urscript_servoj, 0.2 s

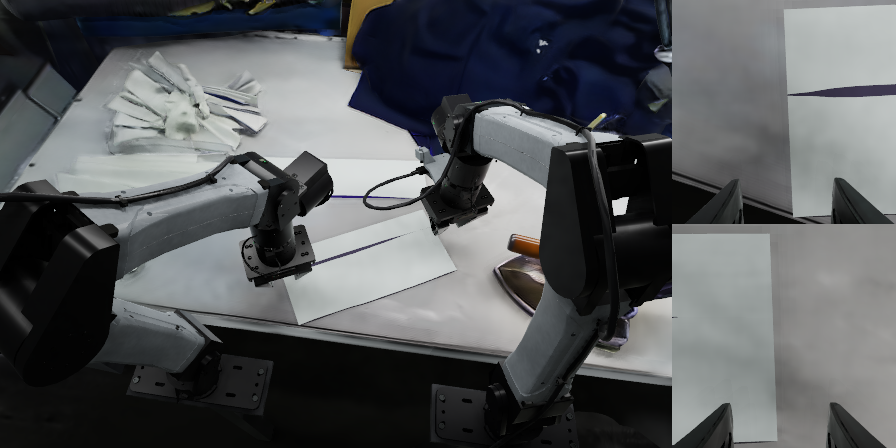R joints 18 105 71 -58 1 -10, 306 -137 54, -1 -2 -100, 47 -88 1, 43. L joints -30 76 44 -58 0 -57, 166 131 57, -1 1 -100, 44 -90 -1, 41. Camera -119 4 704, 52 7 -85, 14 -99 0
servoj([0.3057, 1.8240, 1.2448, -1.0100, 0.0176, -0.1816]) # right
rq_move(142) # right
servoj([-0.5316, 1.3339, 0.7595, -1.0103, 0.0036, -0.9932]) # left
rq_move(149) # left

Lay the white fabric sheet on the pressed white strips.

servoj([0.3076, 1.8315, 1.2498, -1.0119, 0.0042, -0.1848]) # right
rq_move(144) # right
rq_move(148) # left
